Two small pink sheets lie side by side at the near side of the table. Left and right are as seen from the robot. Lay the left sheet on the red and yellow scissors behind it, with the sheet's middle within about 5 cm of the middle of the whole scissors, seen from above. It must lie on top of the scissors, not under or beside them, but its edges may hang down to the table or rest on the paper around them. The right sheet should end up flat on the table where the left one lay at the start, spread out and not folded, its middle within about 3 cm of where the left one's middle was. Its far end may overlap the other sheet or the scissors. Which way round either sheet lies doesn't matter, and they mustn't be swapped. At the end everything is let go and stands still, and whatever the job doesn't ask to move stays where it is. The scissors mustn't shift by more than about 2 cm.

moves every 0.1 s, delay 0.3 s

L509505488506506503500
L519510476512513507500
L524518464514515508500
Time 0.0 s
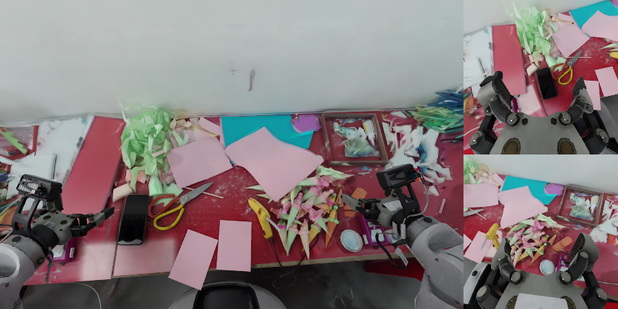C564 R584643299475557579595499530121e580631178 L416643290521560577597497476121e431624167

L526519460516517509500e517466454
L528522457516517508486e492456452
L535523453517522511486e472449454
L540525447519525512477e466449462
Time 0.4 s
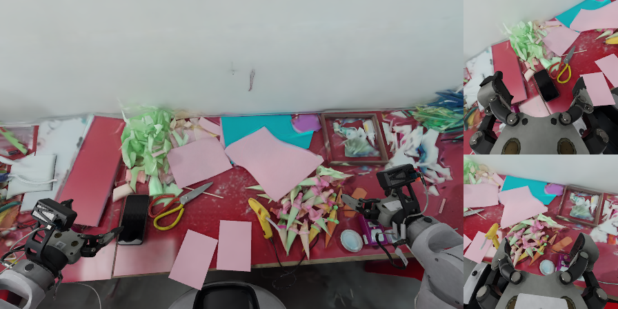C564 R584643299475557579595499530121e580631178 L424646280531545584590516459121e437617156

L545527442520527513484e465455473
L546528440520528513476e469465483
L543527443518527511483e475478493
L535524452515522509476
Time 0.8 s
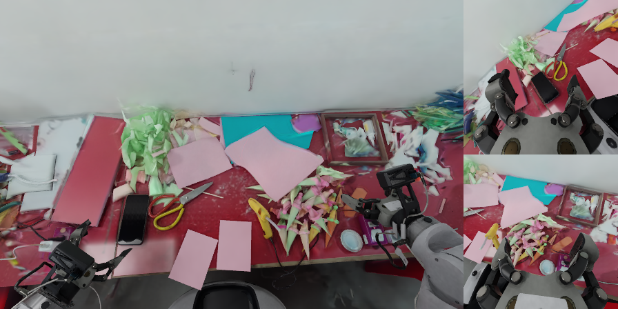C564 R584643299475557579595499530121e580631178 L434651267545529584574541447095e431605145

L531521460516519510483
L531524463516519510476
L531526467516519509483
L532529474517519509481
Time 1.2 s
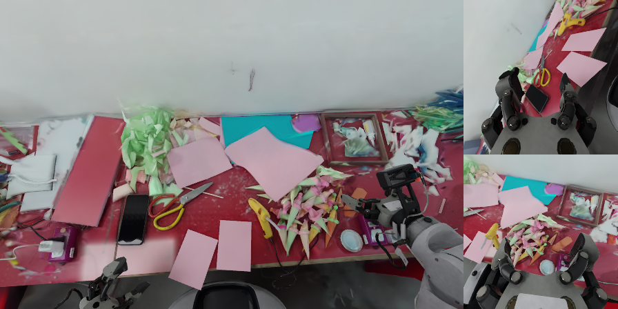C564 R584643299475557579595499530121e580631178 L450660247568517571544568442066e423599143

L532532479517519509489
L531534487516518509494
L529536492516518509500e488526529
L523530498510511505500e489520526
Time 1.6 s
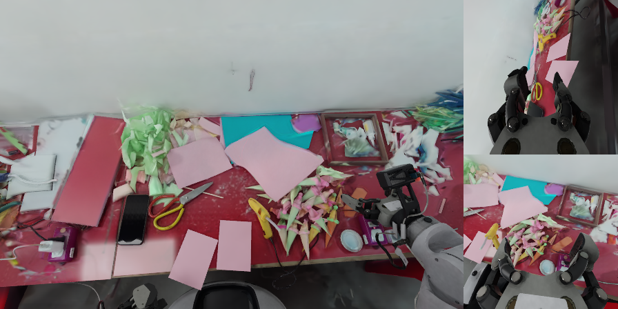C564 R584643299475557579595499530121e580631178 L464671235584512553517587453041e420605148

L517525501503505502500
L510514501
L504504502
hold
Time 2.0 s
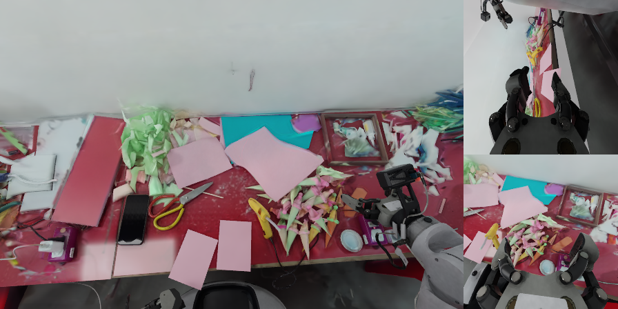C564 R584643299475557579595499530121e580631178 L474684232591513540503594465041e418613156

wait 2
L504509502505498501500
L507517503510497501500
L511523505512496501500
L512525508514496502500e515520522
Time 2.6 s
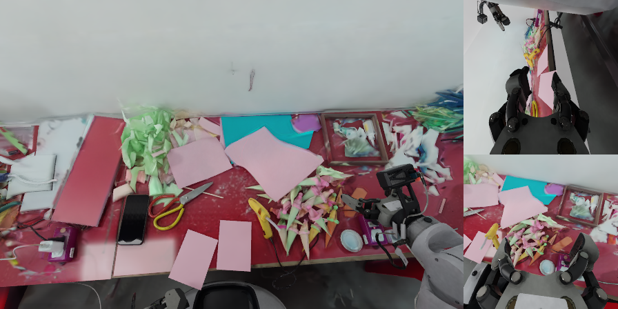C564 R584643299475557579595499530121e580631178 L475686233590512541502595469041e420616159

L515518515509497501500e511517521
L517511519
L514504517
L510502513
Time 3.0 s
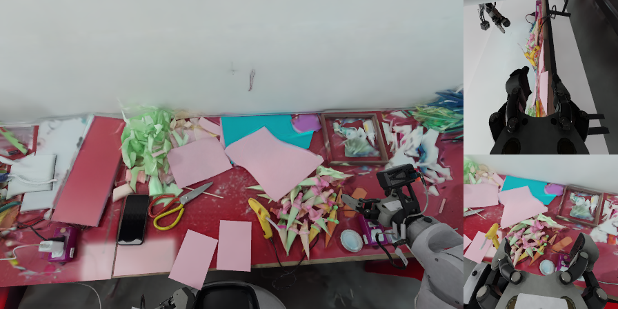C564 R584643299475557579595499530121e580631178 L480695236588506547501599485041e426622164

L504501507500500500484
L502500503500500500484
L500500500500500500490
hold
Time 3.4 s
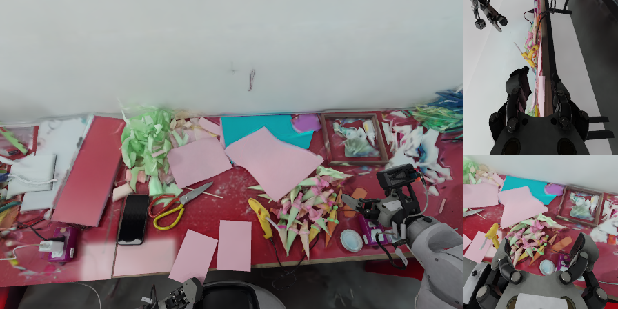C564 R584643299475557579595499530121e580631178 L484696241588505547501599486035e428625168

hold
hold
hold
L500499500500500500475
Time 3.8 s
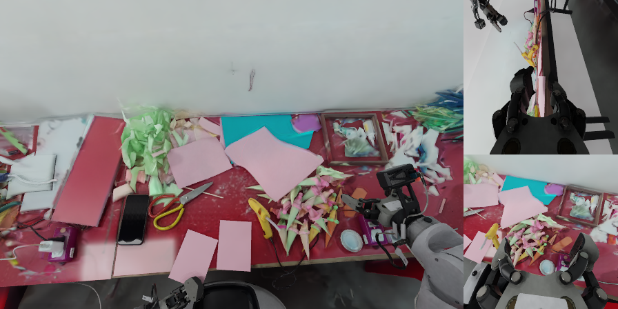C564 R584643299475557579595499530121e580631178 L484696241588506547501599486025e428625169

L500498500500500500475
L500496500500500500487e492497499
L500497498e490496498
L499493496
L498488497
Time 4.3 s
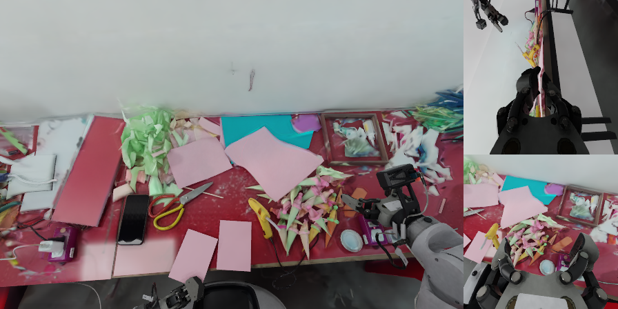C564 R584643299475557579595499530121e580631178 L484694242588505548502599487002e428624168

L492479500
L487471503
L483473511
L481479518e477491502
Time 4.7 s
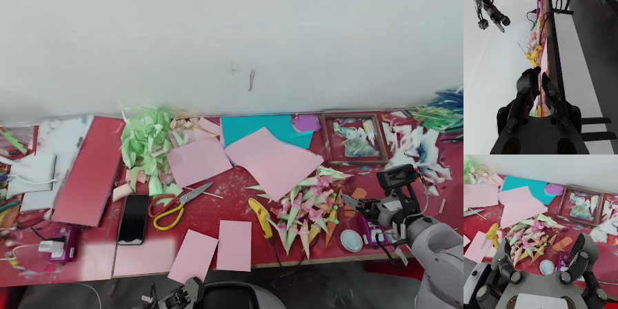C564 R584643299475557579595499530121e580631178 L484689242588505547502599486001e424622165

L487488513e482495505
L496496503
hold
hold
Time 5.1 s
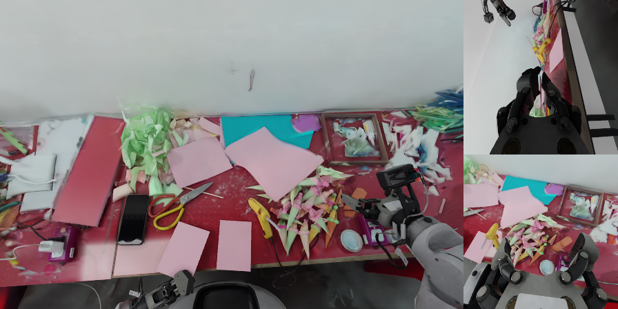C564 R584643299475557579595499530121e580631178 L477681247588505548501599486001e418618163

hold
L502500514500495502499
L504500528499489505499
L506498540500483506499
L507497546500480507499e515503496
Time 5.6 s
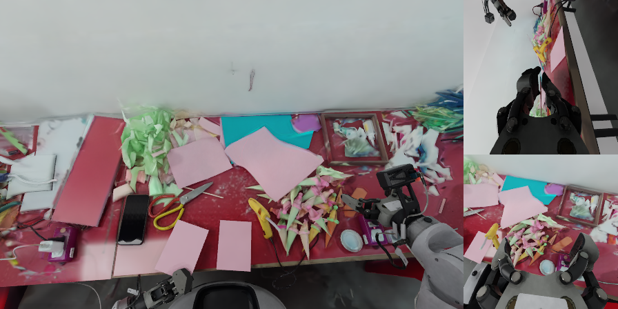C564 R584643299475557579595499530121e580631178 L477681249587507549500599486001e418618163

L508496549500479507499e506504503
L511496547500481507499
L510496548501481507499
L511497547501482507499e479513539
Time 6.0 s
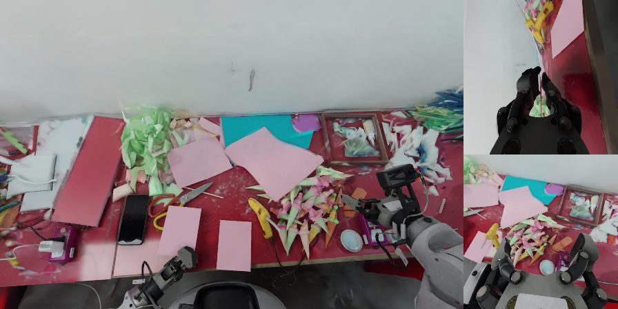C564 R584643299475557579595499530121e580631178 L479682268568517572493598483001e421620164

L507504541500487505499
L503510536501492503499
L495515525501495502499e500510526
L494514515e490505525
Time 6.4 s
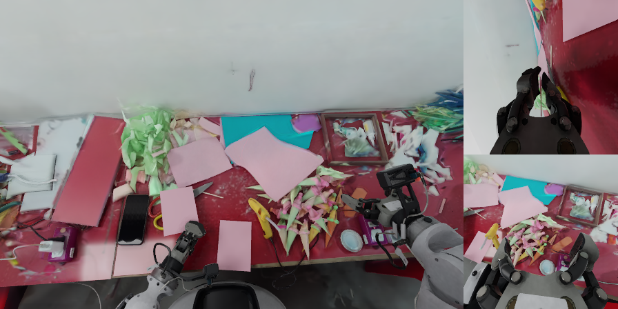C564 R584643299475557579595499530121e580631178 L481682287544523587489597480001e417623174

L496509506493499500514
L499504502486497499509
L502496501486496497513e486495505
L500497500486496498508e485496507
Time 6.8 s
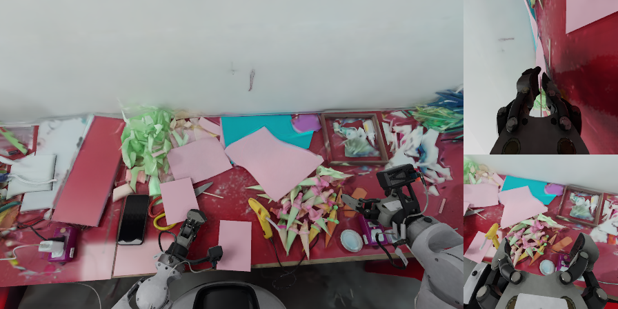C564 R584643299475557579595499530121e580631178 L478689294538530587489595472006e416626182

L503496499486497499514
L504495500486496498510
L502496501486496497515
L503497500486495497511
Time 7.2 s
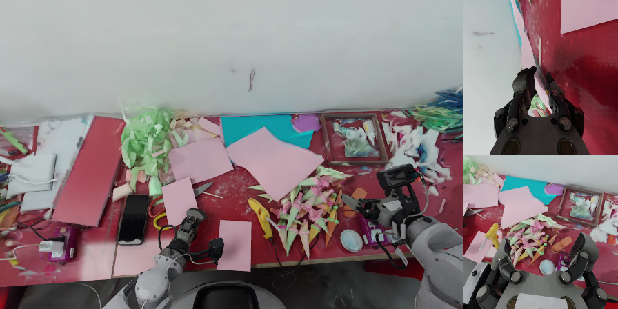C564 R584643299475557579595499530121e580631178 L479690293535547581493588453020e414626183

L503497501487495498511
L505496501486495497506
L503495503493497498500
L501494505
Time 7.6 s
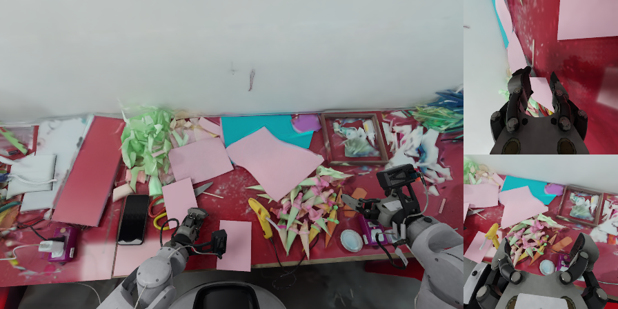C564 R584643299475557579595499530121e580631178 L480691291531564571498575434036e416626183

L499499502
L499499502
L499499502
L499499502
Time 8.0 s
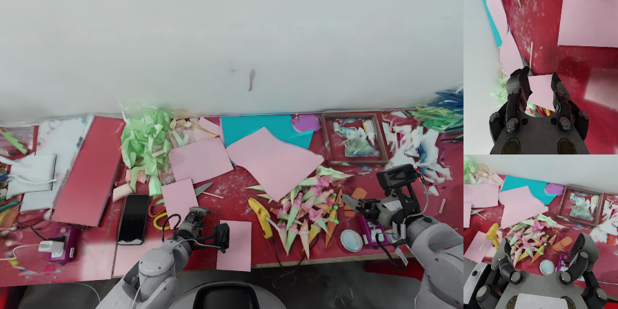C564 R584643299475557579595499530121e580631178 L480689291531567567501570429039e418628184

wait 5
L510499494500503501500
L519497487500506502500
L525494482500513504500
L524492480500518506500
L520491481501520508500
L520491480501520508500
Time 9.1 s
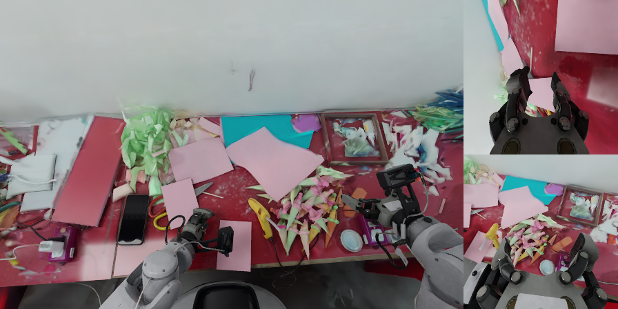C564 R584643299475557579595499530121e580631178 L486688287535569564492570429039e417627185

L520497479501520507490
L520502479501520507490
L519508478500520508487
L519510479501520507492
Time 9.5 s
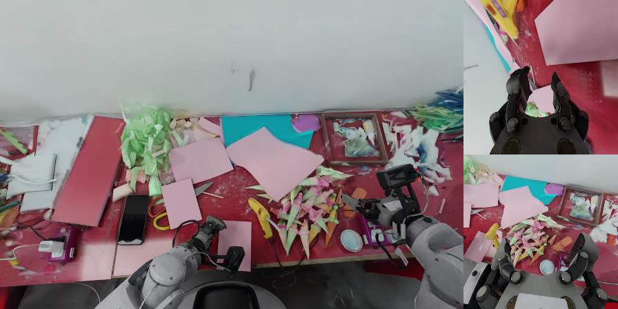C564 R584643299475557579595499530121e580631178 L495685279544572554465569436036e411626191

L515514483501513505495e492497524
L510517486500507504500e496499518
L505511491500503502500
L501504496
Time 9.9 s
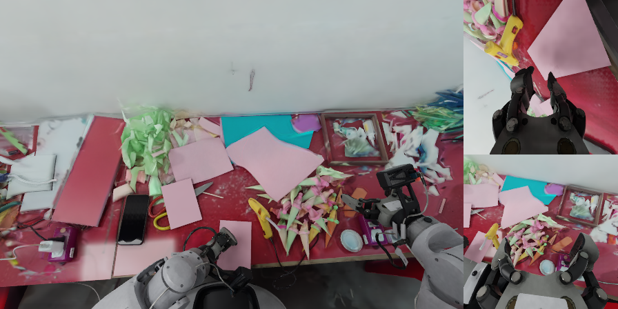C564 R584643299475557579595499530121e580631178 L504690271549576542444565449023e408625198

hold
L500501498
L500501498
L500501498
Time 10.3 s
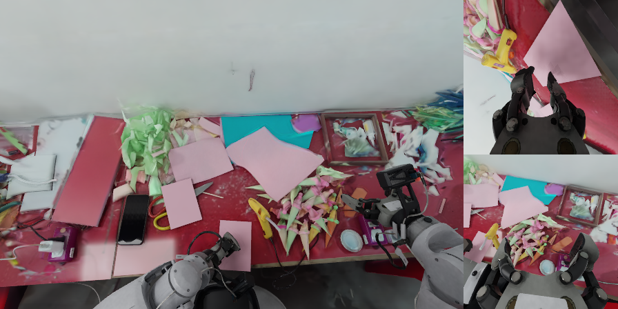C564 R584643299475557579595499530121e580631178 L504691270549576542442565450023e408625201

L500501498
L500501498
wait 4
L500503500
L500505500
L500505500
L501505500e498499508
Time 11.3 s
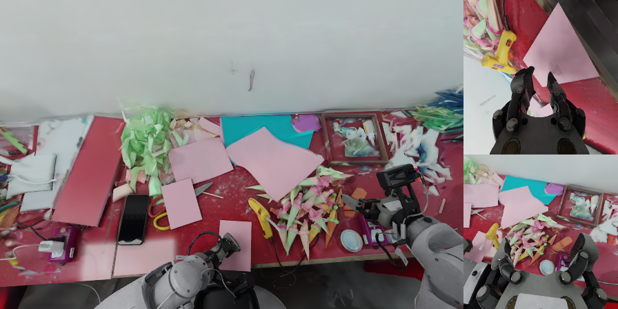C564 R584643299475557579595499530121e580631178 L504692269549576542442565450023e408625201

L501505500e498499509
L498505502
L498505502
L499506502
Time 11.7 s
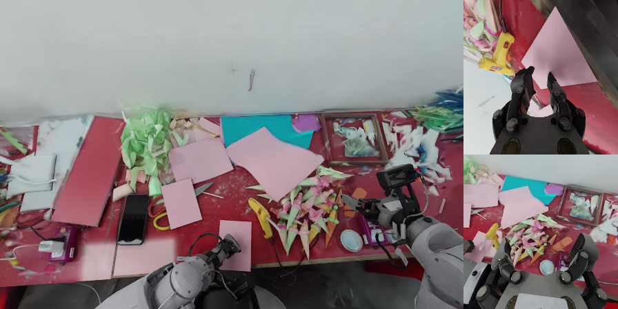C564 R584643299475557579595499530121e580631178 L505694269549576542443565450023e407625202

L500505501
L501504501
L501504501
L501504501
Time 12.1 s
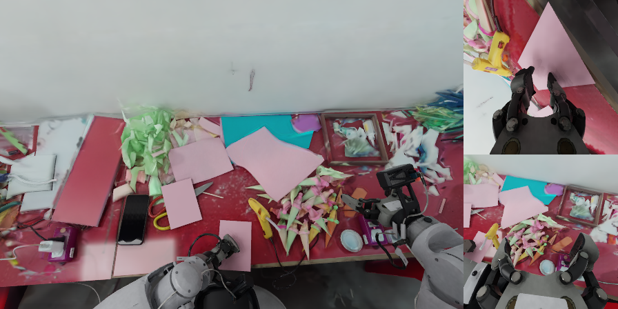C564 R584643299475557579595499530121e580631178 L504696269549577542442564450023e407625203

L500500500
L500500500
hold
hold
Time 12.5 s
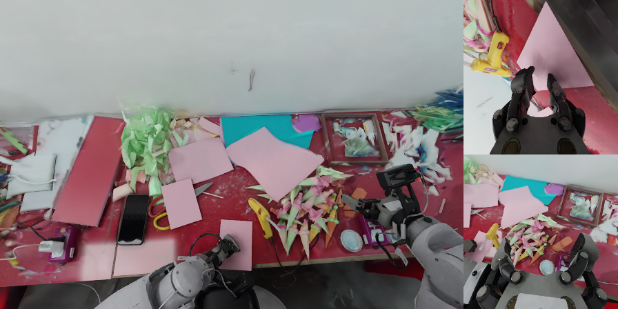C564 R584643299475557579595499530121e580631178 L505697269549576542443565450022e408625203

L499502500
L498503500
L488503497
L478503495
L465503490
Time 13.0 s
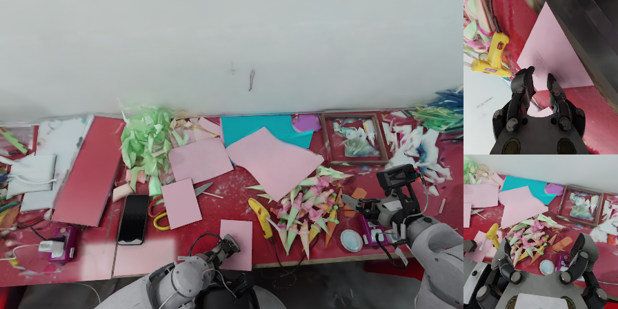C564 R584643299475557579595499530121e580631178 L505697269549576542443565450022e406624203

L457503488
L453503487
L452503487
L455504488
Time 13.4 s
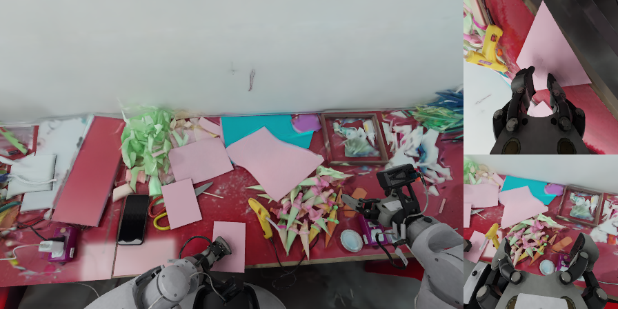C564 R584643299475557579595499530121e580631178 L494697267550575542443566450021e399619200

L459503488
L468503490
L476503493
L487503496
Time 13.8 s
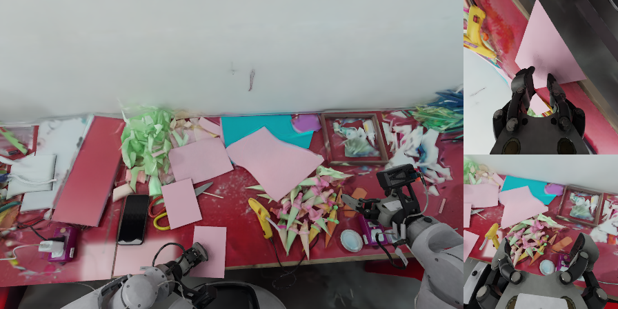C564 R584643299475557579595499530121e580631178 L477697262550575542443566451021e389609197

L493503498
L496503498
L496503498
L496502498
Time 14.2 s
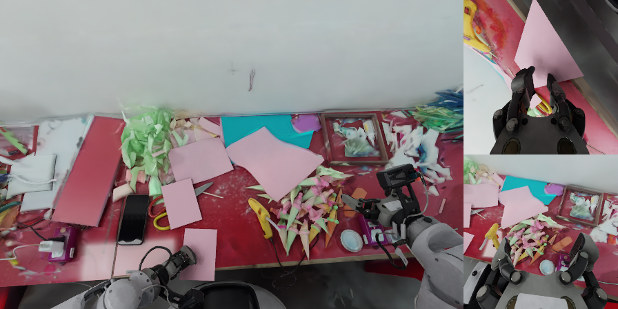C564 R584643299475557579595499530121e580631178 L472697261550576542443565450021e385605196

L497502499
L497502499
L497502499
L498502499
L498502499
L498502499
L497489499
L497477499
L491461502501500499511
L484452503502500498511
L471454503502500499540
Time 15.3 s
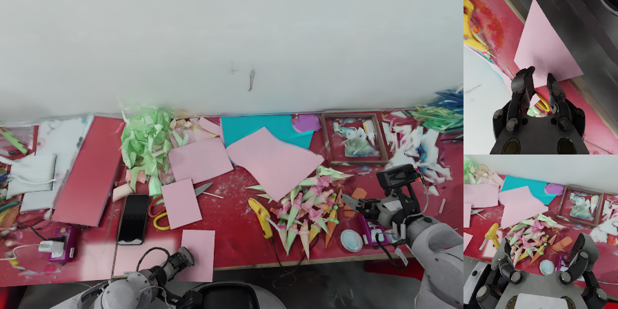C564 R584643299475557579595499530121e580631178 L470694260548578541442563449021e382600196

L464458501501501499540
L460462501501501500540
L461463501501501501540
L468468500500501501540
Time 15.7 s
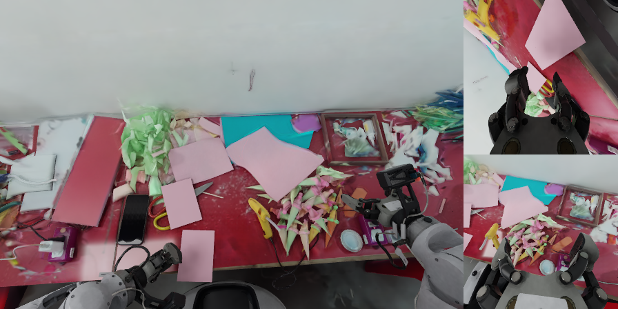C564 R584643299475557579595499530121e580631178 L459677260550576542443565449062e375581197

L474474499500501501531
L488485500501501500516
L498494500501501500506
L504497500
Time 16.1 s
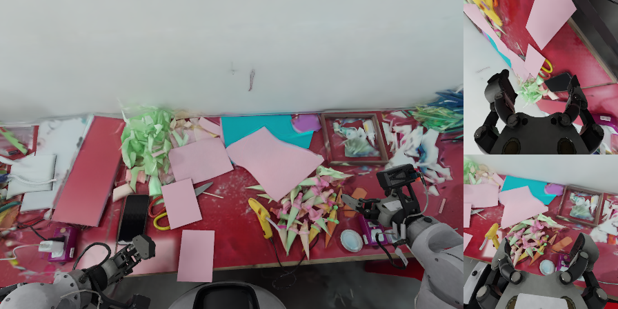C564 R584643299475557579595499530121e580631178 L444664260549577542443564449114e371558201

L504497501
L504497501
L504497501
L503498500
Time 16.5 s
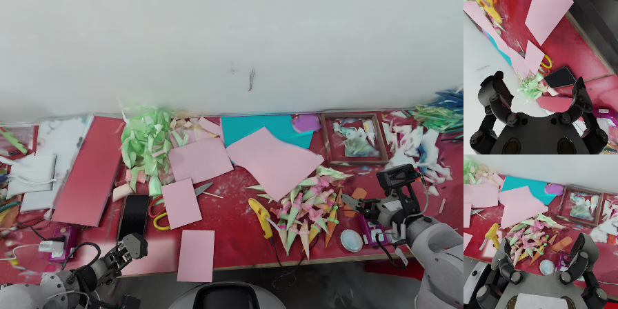C564 R584643299475557579595499530121e580631178 L443663260549577542442564450119e372552203

L502499500
hold
hold
hold
hold
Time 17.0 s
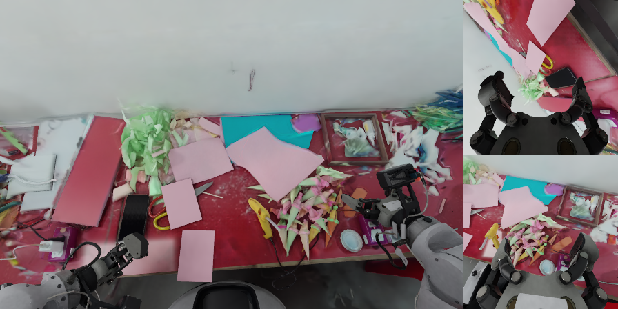C564 R584643299475557579595499530121e580631178 L444663260549576542442565450119e372552203

hold
hold
hold
hold
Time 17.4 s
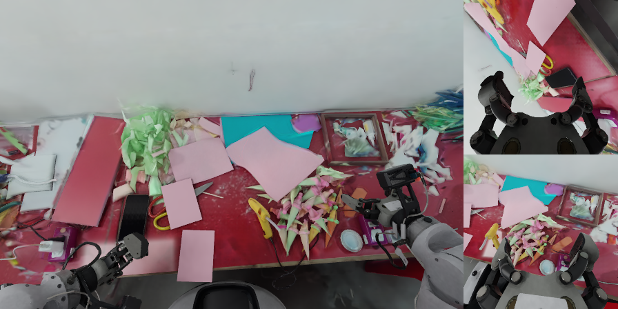C564 R584643299475557579595499530121e580631178 L444663260549576542442565450119e372552203

hold
hold
hold
hold
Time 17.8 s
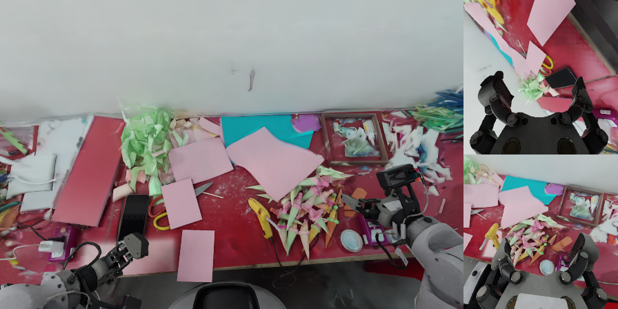C564 R584643299475557579595499530121e580631178 L444663260549576542442565450119e372552203

done
